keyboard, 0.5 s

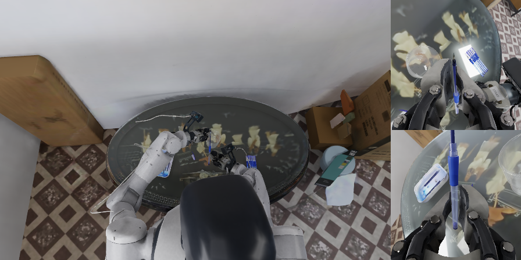R 102 1226 410, -76 27 59, 64 51 58, 8. L 92 1128 493, 79 47 39, 60 -51 -61, 3. Camera 1379, 2 91 41, 100 -2 0

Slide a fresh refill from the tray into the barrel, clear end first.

R> x8 L> f10 s7 x3
